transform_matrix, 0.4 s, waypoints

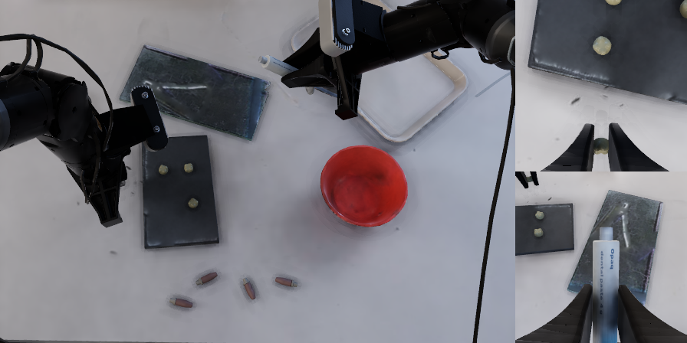R 408 -67 114, 2 77 -63, 100 0 4, 16. L 287 157 36, 10 -10 -99, -94 -33 -6, 10. Camera 4 8 704, 41 -5 -91, 2 -100 6
right matrix: -0.030 0.999 0.023 0.408 0.634 0.001 0.773 -0.067 0.773 0.038 -0.634 0.114; gripper: 0.016
left matrix: 0.322 -0.942 0.098 0.287 -0.938 -0.331 -0.097 0.157 0.124 -0.060 -0.990 0.036; gripper: 0.010

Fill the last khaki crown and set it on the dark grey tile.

right matrix: -0.030 0.999 0.021 0.407 0.634 0.002 0.774 -0.067 0.773 0.037 -0.633 0.114; gripper: 0.000
left matrix: 0.100 -0.995 0.009 0.284 -0.994 -0.099 0.046 0.160 -0.045 -0.013 -0.999 0.030; gripper: 0.004
